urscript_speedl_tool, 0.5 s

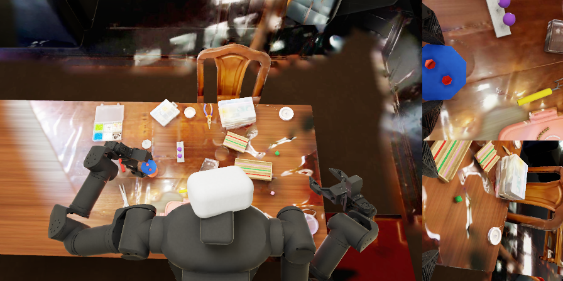R 457 1113 267, -30 58 76, 93 1 36, 92. L -316 1247 324, 37 92 -9, -24 0 -97, 72. Camera 1345, -1 94 35, 100 1 0

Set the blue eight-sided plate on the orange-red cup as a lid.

speedl(in_tool([0.000, 0.000, 0.000, 0.00, 0.00, 0.00]), a=5) # right
rq_move(0) # right
speedl(in_tool([-0.009, 0.001, 0.003, -0.01, 0.06, 0.00]), a=5) # left
rq_move(168) # left
